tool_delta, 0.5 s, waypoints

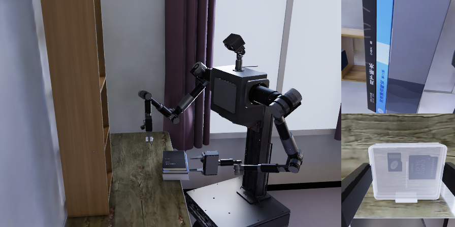R -147 888 1957, 1 100 0, -10 0 100, 52. L 133 974 1742, -100 1 -9, 0 99 10, 82. Base. Head -7 39. Camera 1006, 0 34 94, 100 0 0

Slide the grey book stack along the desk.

R500500500500500500495 L497506493495505400500 B500500500 E500500
